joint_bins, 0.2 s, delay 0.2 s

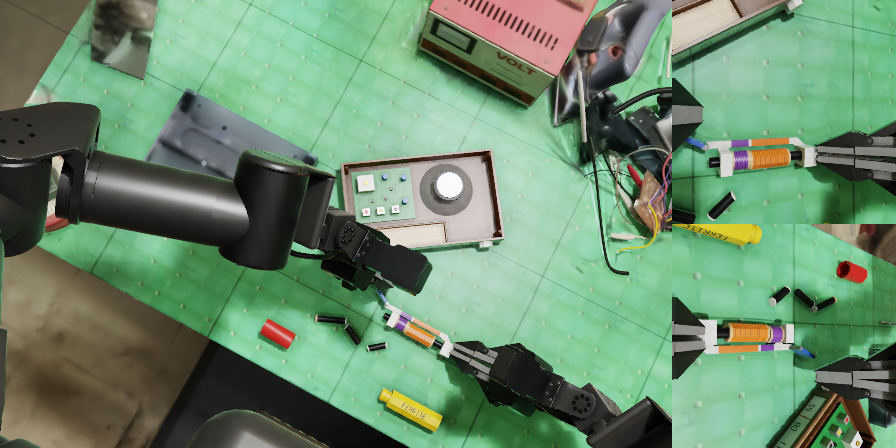R joints -26 -56 78 -92 -18 -3 31, 272 -136 31, 0 71 -70, 100 0 0, 5. L joints -43 38 -87 -104 23 41 -24, 313 16 48, 0 -51 -86, -100 -1 0, 0. Camera 202 35 1059, 14 8 -99, 48 -88 0

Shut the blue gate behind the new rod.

128 128 128 128 128 128 128 0 129 126 125 136 125 122 126 0
